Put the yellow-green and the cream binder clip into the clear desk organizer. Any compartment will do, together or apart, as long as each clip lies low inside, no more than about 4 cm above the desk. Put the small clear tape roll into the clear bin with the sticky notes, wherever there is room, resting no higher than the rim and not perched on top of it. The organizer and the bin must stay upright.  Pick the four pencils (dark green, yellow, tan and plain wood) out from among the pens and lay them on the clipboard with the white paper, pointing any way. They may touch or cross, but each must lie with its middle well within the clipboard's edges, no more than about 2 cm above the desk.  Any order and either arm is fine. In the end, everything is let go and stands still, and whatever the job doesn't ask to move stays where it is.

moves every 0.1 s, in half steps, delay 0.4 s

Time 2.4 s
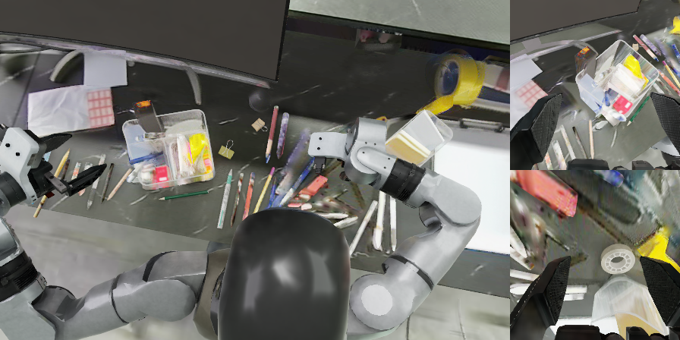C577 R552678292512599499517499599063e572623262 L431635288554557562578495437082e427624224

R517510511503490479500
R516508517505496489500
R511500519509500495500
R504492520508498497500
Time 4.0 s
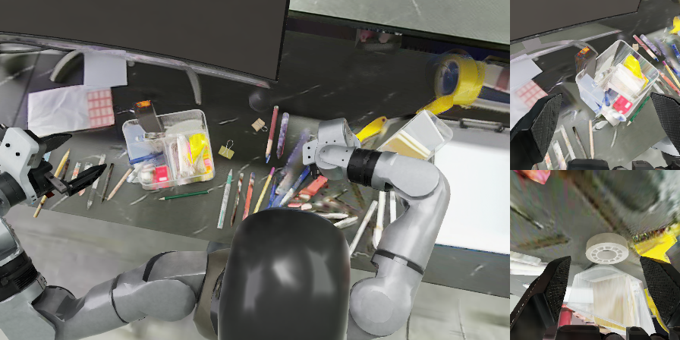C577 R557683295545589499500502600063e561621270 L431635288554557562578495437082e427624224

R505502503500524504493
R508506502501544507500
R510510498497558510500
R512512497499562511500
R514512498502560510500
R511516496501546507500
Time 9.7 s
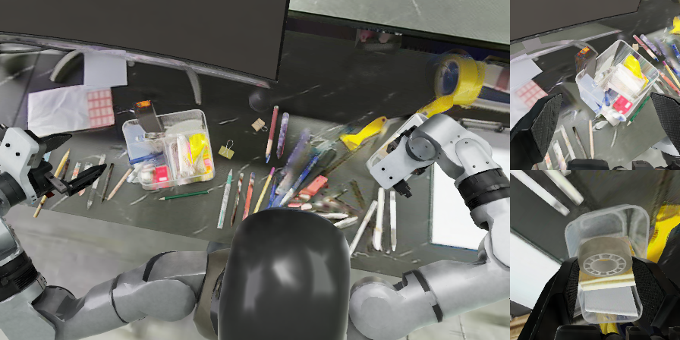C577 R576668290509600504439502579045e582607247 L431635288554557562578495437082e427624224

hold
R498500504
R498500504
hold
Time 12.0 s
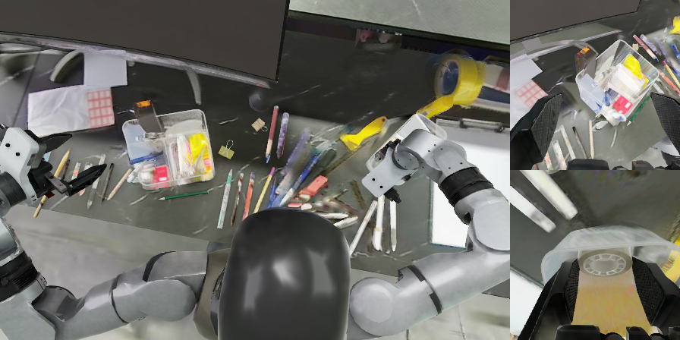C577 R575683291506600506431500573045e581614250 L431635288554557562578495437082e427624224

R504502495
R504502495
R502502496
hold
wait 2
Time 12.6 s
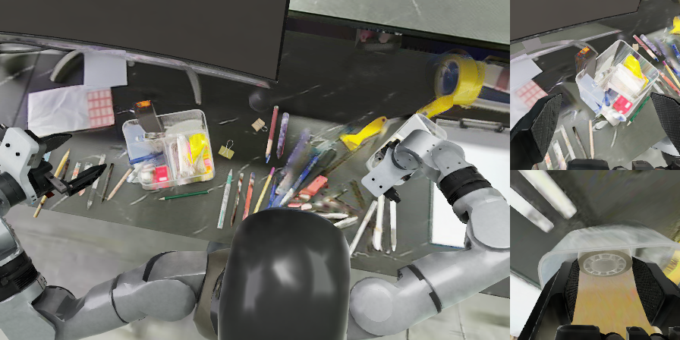C577 R576684291507600506432500573045e581614251 L431635288554557562578495437082e427624224

hold
R500498500500500500514
R500498500500500500507
R500498500500500500505
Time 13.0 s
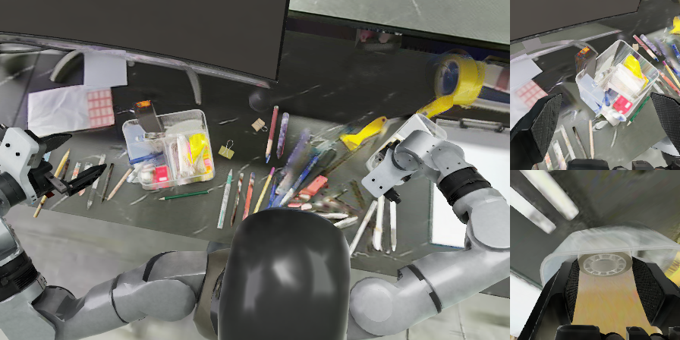C577 R576685290507600505432501573045e581614251 L431635288554557562578495437082e427624224

hold
R500488500
R498476499
R495452497
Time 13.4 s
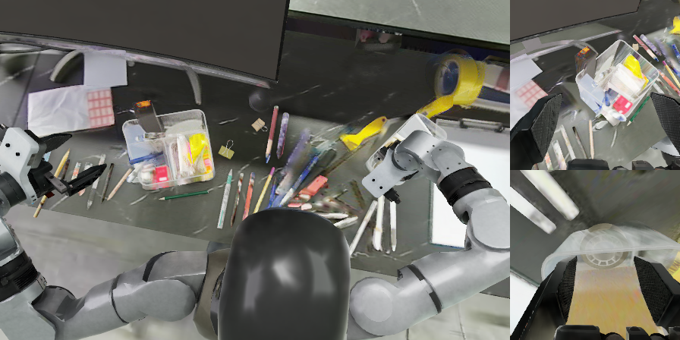C577 R576685290507600505432501573051e581614251 L431635288554557562578495437082e427624224

R489432495
R457428488497490505500
R427434480493480505500
R387464476488474507500
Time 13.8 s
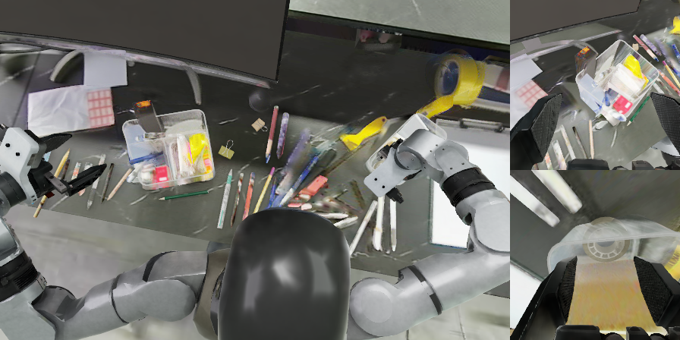C577 R577681290509599506432501573051e582612250 L431635288554557562578495437082e427624224

R366486477485474508500
R357518484485478508500e468518562
R359532492488484507500e454532576
R359538492493490505500
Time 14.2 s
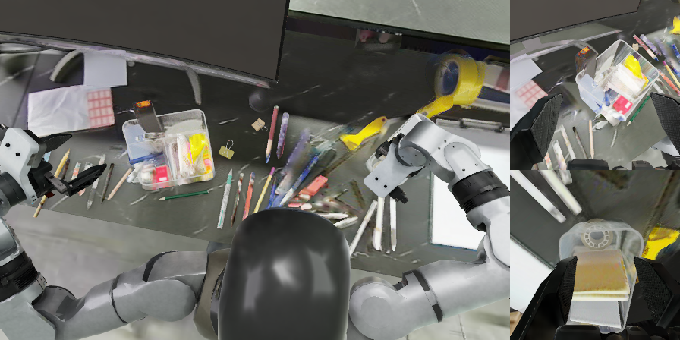C577 R570669289508600505427502568051e581608248 L431635288554557562578495437082e427624224

R363532489500492504500
R366524473503494504500
R371516464505494503500
R384508459507492503500
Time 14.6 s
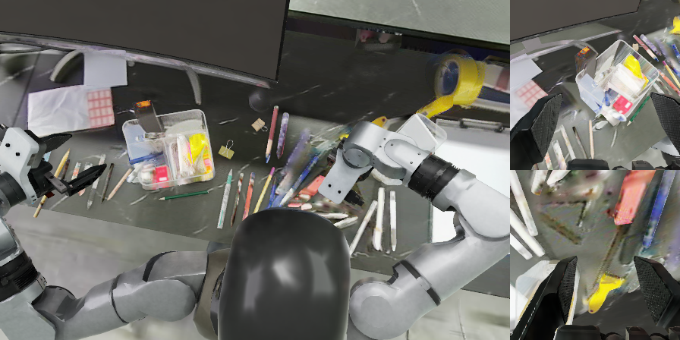C577 R545673286504600497417505556051e574610258 L431635288554557562578495437082e427624224

R395506460507492503500e415526532
R416510466505492503500e428528521
R429512472505490503500
R459518489505492503500
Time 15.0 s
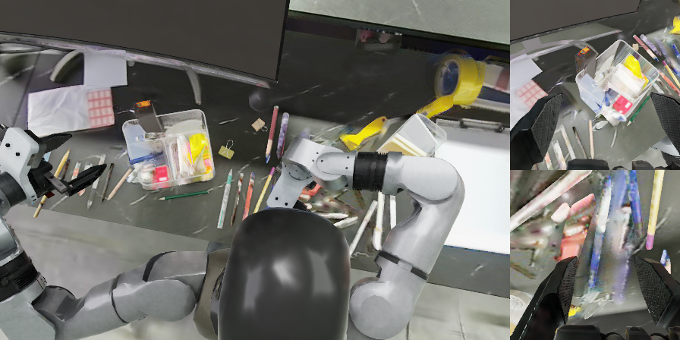C577 R521678281503600499413504549051e560614270 L431635288554557562578495437082e427624224

R479526498503496504500
R494520504
R495510502
R496502500
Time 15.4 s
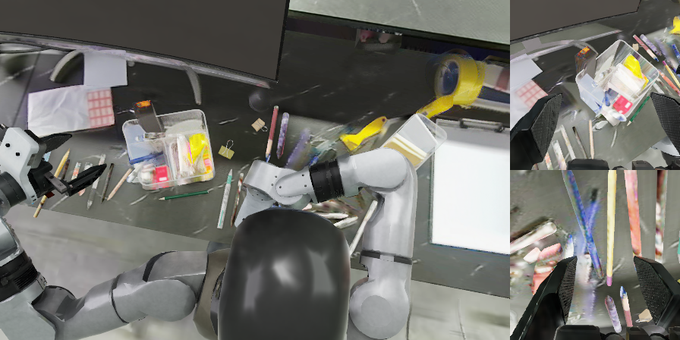C577 R506680274503600501409502542051e547618274 L431635288554557562578495437082e427624224

R496502500
R496502498
R496502498
hold
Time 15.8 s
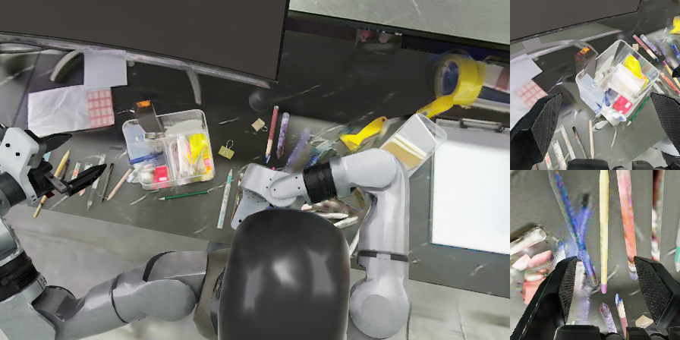C577 R505683275502600502409501542051e545620274 L431635288554557562578495437082e427624224

hold
hold
R500502500502494501461
R504506500500490500461
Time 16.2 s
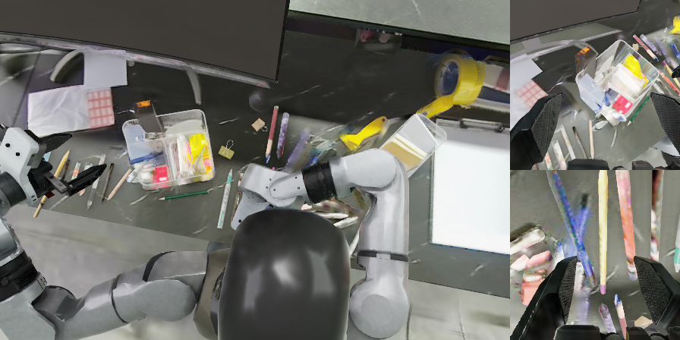C577 R505683275502600502409501542051e545620274 L431635288554557562578495437082e427624224

R504512500500492500476
R504518500500498500494
R502522501
R502524501
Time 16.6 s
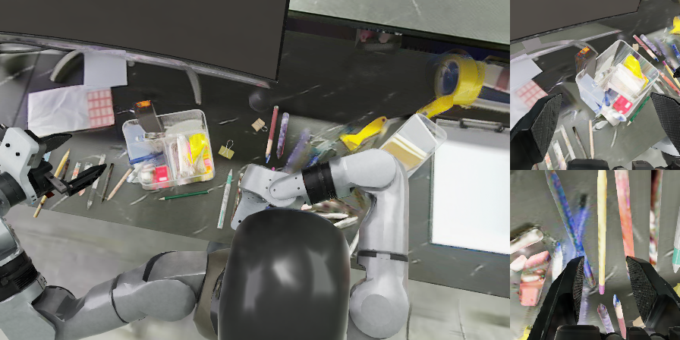C577 R504683275502600502409500541037e545621274 L431635288554557562578495437082e427624224

R503522504
R503520504
R501514503
R502510501
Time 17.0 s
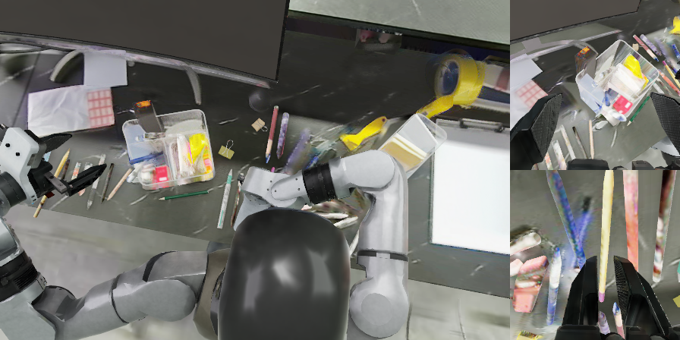C577 R505686274501600502407500538014e545622274 L431635288554557562578495437082e427624224

R502506501
R502506501
R502506501
R502506501
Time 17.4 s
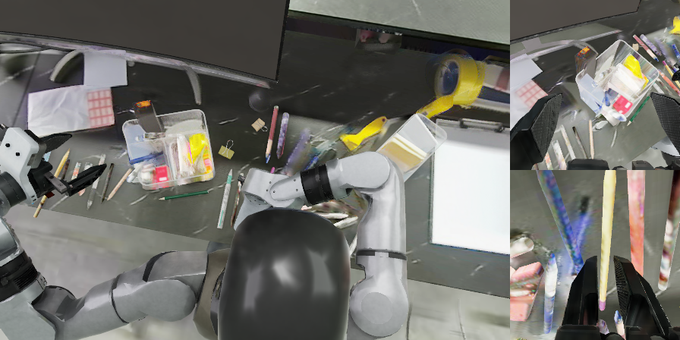C577 R505689275501600502407500538014e545624274 L431635288554557562578495437082e427624224

R503506499
R503506499
R503506499
R503506499
R502506501501500498487
R502506501501500498487
R497506501502500501495
R500506500501500503495
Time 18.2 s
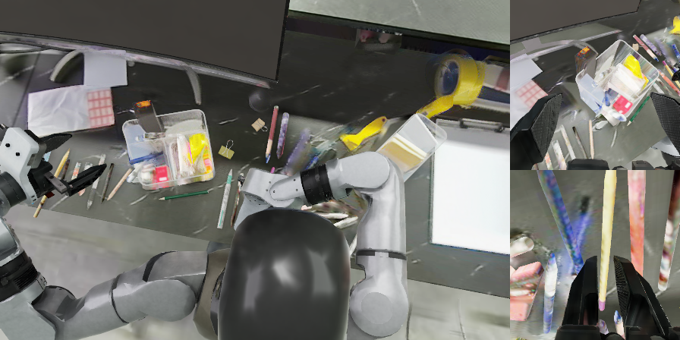C577 R505689275501600502407500537014e545624274 L431635288554557562578495437082e427624224

R498506499501500503495
R502486501500502500495
R505464503
R535436506500516496495
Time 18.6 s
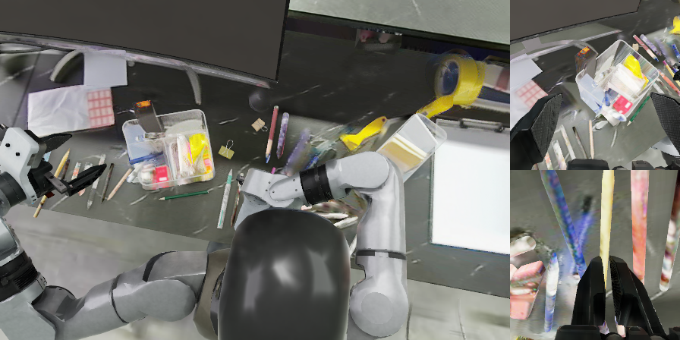C577 R505689274503600502407502537006e545624274 L431635288554557562578495437082e427624224

R562418506499526493495
R593416505497538488495
R610420502494544484495
R623432498493550483495
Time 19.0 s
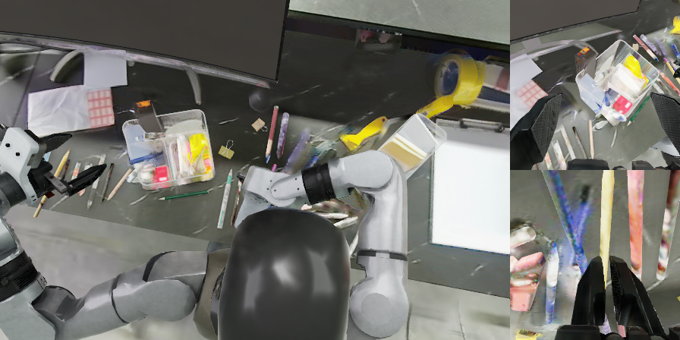C577 R506686276502600504408501539006e547621274 L431635288554557562578495437082e427624224

R629442496490554484495
R634458489487556485495
R638472485486558487495
R642490478485560490495e563482421
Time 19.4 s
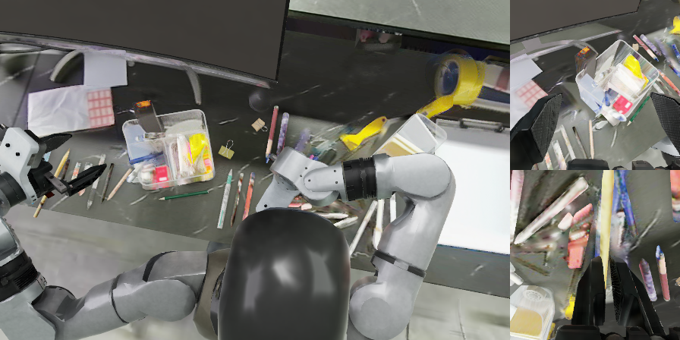C577 R524671279511599503421507561006e560611269 L431635288554557562578495437082e427624224

R641504475483560494495e551490422
R638518467483562498495
R638530463484562501495
R637536460489562504495
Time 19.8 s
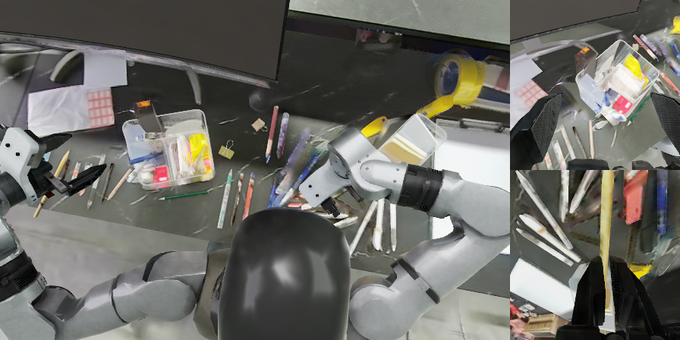C577 R549664279519598493449516585006e574606257 L431635288554557562578495437082e427624224

R636540462496562505495
R636540463505562504495
R631542464511562505495
R624538464521562503495
